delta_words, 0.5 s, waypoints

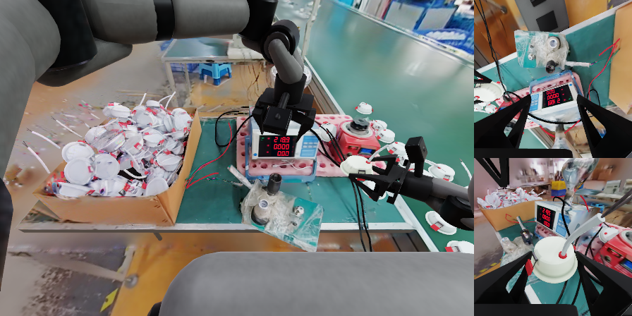R 315 378 327, -70 26 67, 70 4 71, 74. L 101 285 359, 0 100 -1, -93 0 36, 79. Base. Camera 556, 0 72 70, 100 0 0

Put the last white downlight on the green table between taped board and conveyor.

R right 70 down 16 near 2 tipnear 2 cw 10 tipright 2 close 20 L left 17 up 1 away 5 ccw 1 open 1 B500500500
